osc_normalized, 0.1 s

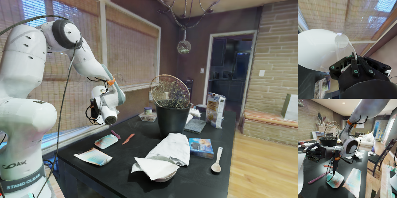R 525 395 305, 38 90 20, -8 -19 98, 6. Camera -18 -613 530, 70 68 -21, 70 -71 2

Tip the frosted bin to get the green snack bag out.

[-0.022, -0.104, 0.059, -0.098, 0.025, 0.033, 0.99]
